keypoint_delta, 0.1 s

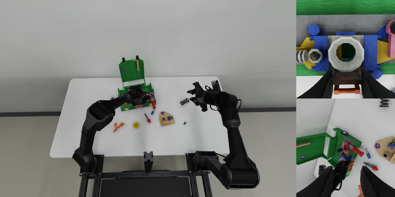R 223 668 405, -36 75 56, 37 66 -65, 33. L -60 918 497, -5 97 23, 98 0 22, 31. Camera 991, 1 87 50, 100 -1 0

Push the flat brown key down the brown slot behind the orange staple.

R500500500499497503502503497 L500501498471499495532499509
